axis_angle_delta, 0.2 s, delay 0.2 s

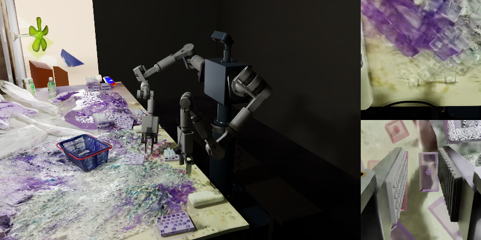R 442 33 37, 18 37 -91, 91 -41 2, 23. L 371 427 110, -1 -1 -100, 0 -100 1, 81. Camera 848 1679 841, -32 -88 -34, -94 34 0

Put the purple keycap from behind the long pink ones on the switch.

right position: 0.3 0.0 -0.2; rotation: 0.32 0.69 0.64 1.0; gripper: 2.6
left position: 0.0 -0.2 -0.1; rotation: -0.33 0.03 -0.94 0.1
